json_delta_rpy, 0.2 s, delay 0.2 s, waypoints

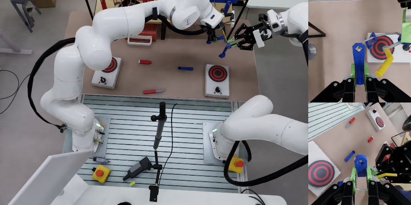R 347 -339 280, -13 84 -52, 58 50 64, 21. L 416 -282 224, -1 -50 -86, -100 2 0, 17. Camera -303 9 1130, 36 1 -93, 4 -100 1

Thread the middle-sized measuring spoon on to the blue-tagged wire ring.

{"right": {"position": {"x": -0.2, "y": -0.4, "z": -0.7}, "rotation": {"roll": -0.5, "pitch": -0.1, "yaw": -0.2}, "grip": 0.00}, "left": {"position": {"x": -1.7, "y": -8.1, "z": -16.0}, "rotation": {"roll": -8.2, "pitch": 0.2, "yaw": 0.1}, "grip": 0.00}}
